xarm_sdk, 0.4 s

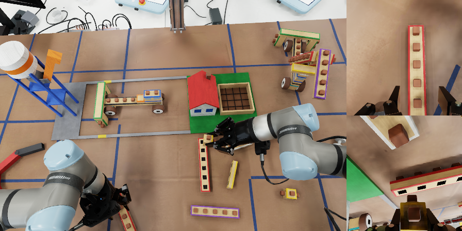R 431 -107 75, 2 77 -63, -98 15 16, 32. L 204 194 63, -37 -20 -91, -47 88 -1, 52. Camera 192 -19 828, 41 5 -91, 0 -100 -5
right.set_servo_cartesian([430.7, -106.8, 74.6, 166.0, 49.3, -109.4])
right.set_gripper_position(308)
left.set_servo_cartesian([203.8, 194.1, 63.4, -179.7, -24.9, -152.2])
left.set_gripper_position(504)

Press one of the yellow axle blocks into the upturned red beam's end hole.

right.set_servo_cartesian([435.0, -99.7, 75.4, 172.1, 50.6, -100.6])
right.set_gripper_position(0)
left.set_gripper_position(503)
